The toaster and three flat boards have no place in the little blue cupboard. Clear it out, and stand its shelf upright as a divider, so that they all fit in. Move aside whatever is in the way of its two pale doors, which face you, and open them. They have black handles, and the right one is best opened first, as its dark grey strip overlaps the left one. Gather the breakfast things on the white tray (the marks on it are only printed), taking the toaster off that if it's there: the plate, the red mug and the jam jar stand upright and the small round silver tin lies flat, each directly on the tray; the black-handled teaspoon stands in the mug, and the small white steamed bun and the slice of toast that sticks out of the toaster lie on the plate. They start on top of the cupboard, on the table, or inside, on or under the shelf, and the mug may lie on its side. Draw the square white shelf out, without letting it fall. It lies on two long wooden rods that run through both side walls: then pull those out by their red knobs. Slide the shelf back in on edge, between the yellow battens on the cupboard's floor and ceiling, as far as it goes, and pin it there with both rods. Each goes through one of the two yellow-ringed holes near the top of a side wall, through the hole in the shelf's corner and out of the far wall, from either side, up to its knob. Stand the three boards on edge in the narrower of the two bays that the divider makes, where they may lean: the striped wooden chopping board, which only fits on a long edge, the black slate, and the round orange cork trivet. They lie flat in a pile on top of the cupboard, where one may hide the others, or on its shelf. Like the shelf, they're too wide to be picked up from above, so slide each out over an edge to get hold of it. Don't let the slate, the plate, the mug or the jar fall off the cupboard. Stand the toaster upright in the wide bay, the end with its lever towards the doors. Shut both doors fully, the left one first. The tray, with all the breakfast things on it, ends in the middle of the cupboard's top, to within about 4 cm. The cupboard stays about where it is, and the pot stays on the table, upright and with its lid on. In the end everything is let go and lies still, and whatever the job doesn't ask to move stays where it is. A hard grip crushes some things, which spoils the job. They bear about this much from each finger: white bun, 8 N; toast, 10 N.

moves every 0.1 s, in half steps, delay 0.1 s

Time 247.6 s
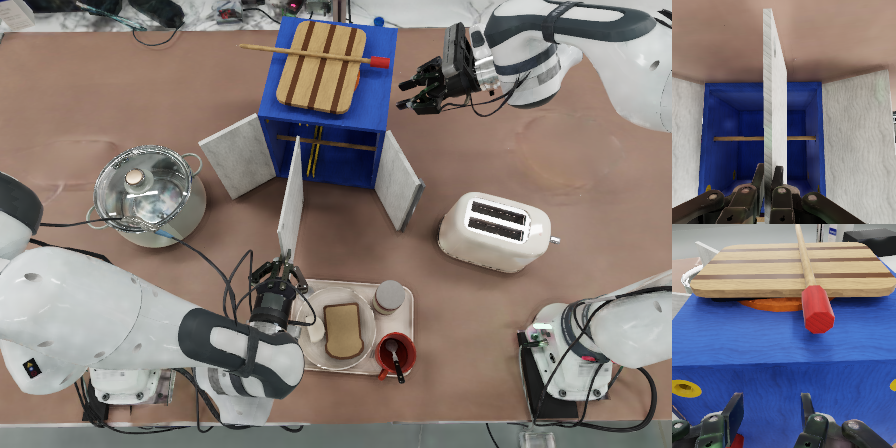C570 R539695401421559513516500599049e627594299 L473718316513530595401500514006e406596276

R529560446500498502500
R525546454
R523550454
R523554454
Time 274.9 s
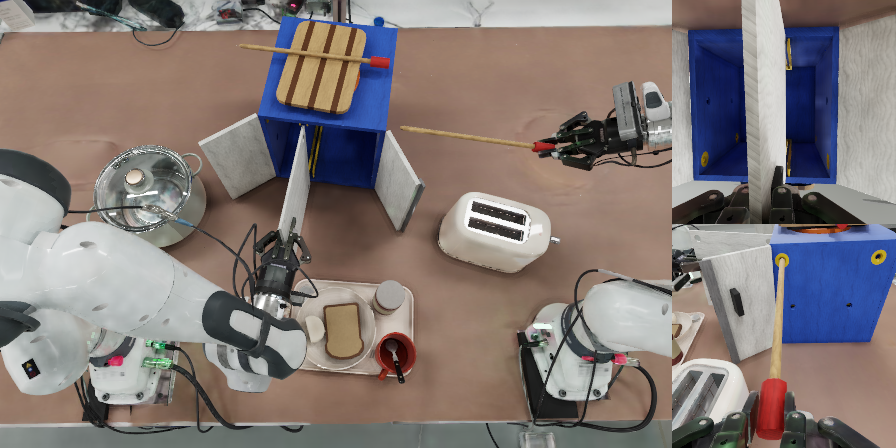C570 R616697369419557512514500599023e645590266 L476711333518508598402500518006e412599282

L504496514
L504496514
L506496516
L506496516
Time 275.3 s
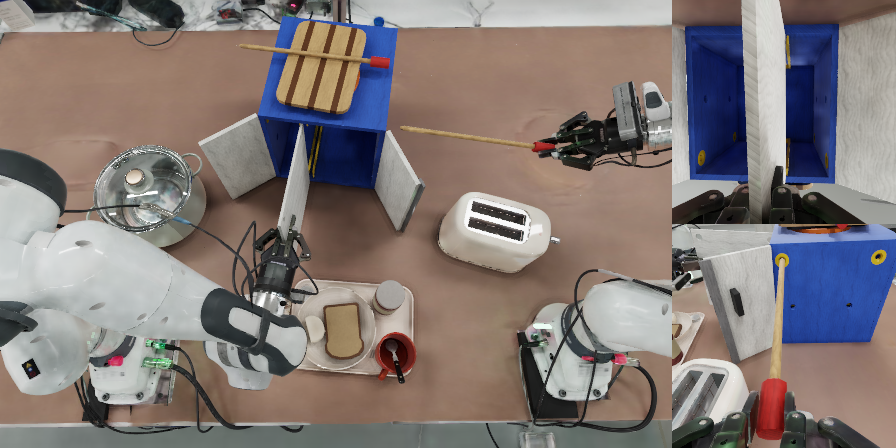C570 R616697369419557512514500599023e645590266 L476710335518508598402501518006e412599281

L506496518
L506498516
L504500512
L504500510
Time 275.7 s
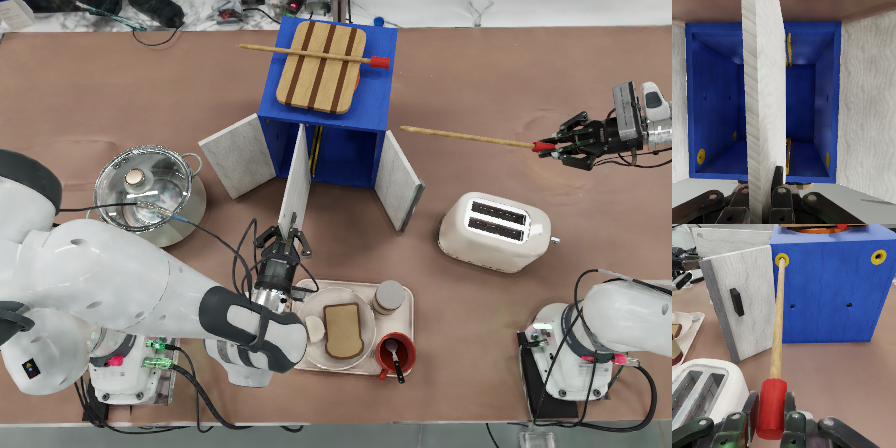C570 R616697369419557512514500599023e645590266 L476709336518507598402502518006e411598281

L502502510
L504502510
L502502508
L502500504
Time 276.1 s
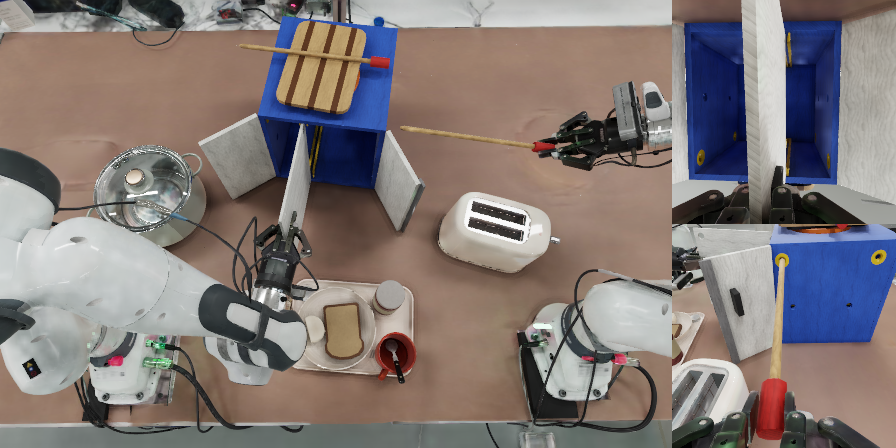C570 R616697369419557512514500599023e645590266 L477710337518508598402501518006e411598282

hold
hold
L502498496
L502500496
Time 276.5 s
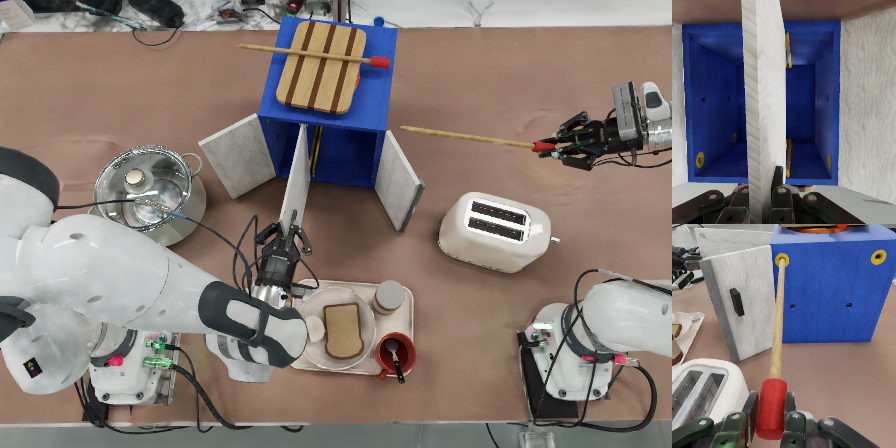C570 R616697369419557512514500599023e645590266 L477709337518508598402500518006e411598282

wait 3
L500500502
L500498506
L502498508
L502498510
L504498512
L504498514
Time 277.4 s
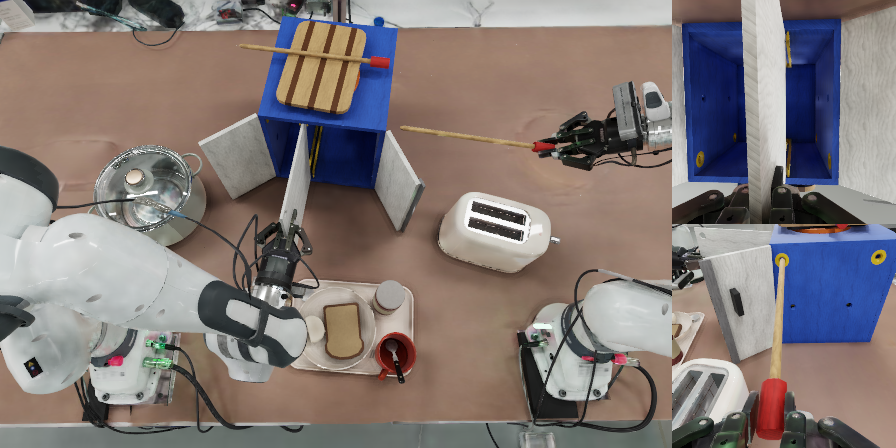C570 R616697369419557512514500599023e645590266 L477709338518508598402500518006e410598282

L504498514
L504498514
L504498514502500498494
L504496516
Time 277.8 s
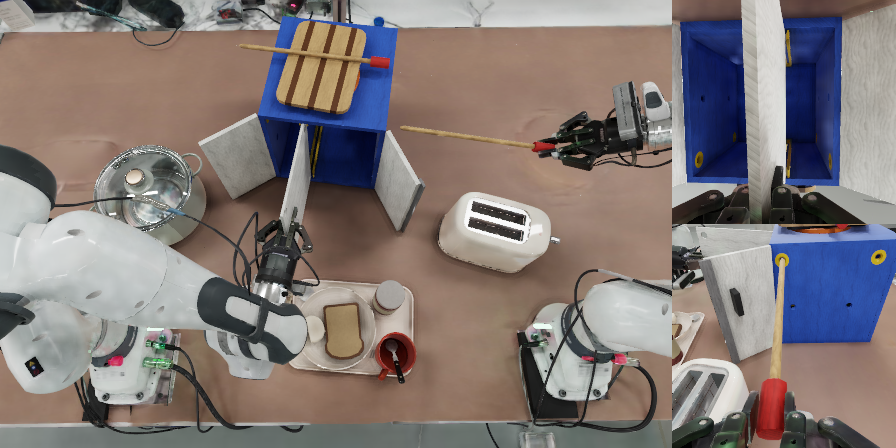C570 R616697369419557512514500599023e645590266 L477709339518508598402500518006e410598283

L504496516
L504496518
L504496516
L502496514
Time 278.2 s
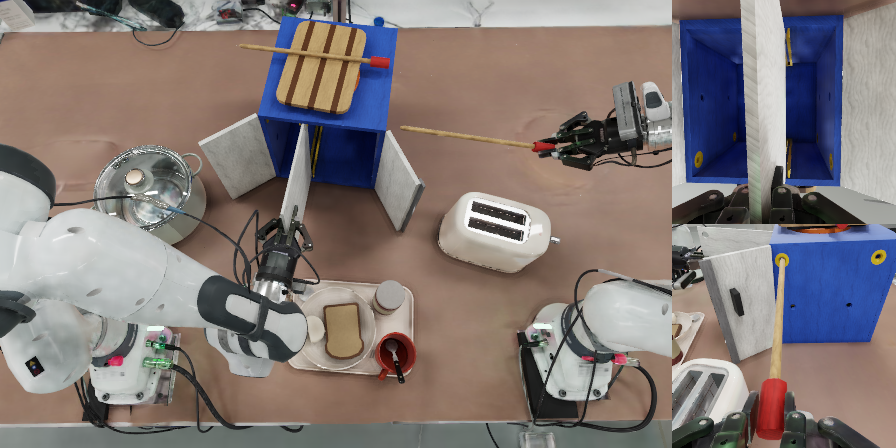C570 R616697369419557512514500599023e645590266 L477709340519508598402500519006e410598283

L502496512
L502498510
L502498510
L502498510
L502498508
